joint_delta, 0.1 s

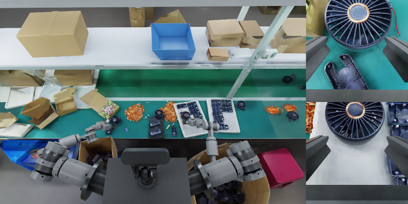R joints 104 -93 -67 -84 12 63 -21, 539 -337 58, 56 15 -82, 26 -97 0, 74. L joints 74 61 -41 -85 -10 41 -46, 517 349 29, 52 -25 -82, -44 -90 0, 73. Camera -162 -30 1439, 54 1 -84, 0 -100 -1

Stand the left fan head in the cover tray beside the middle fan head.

R500500500500500500500501 L488505507519490489508501
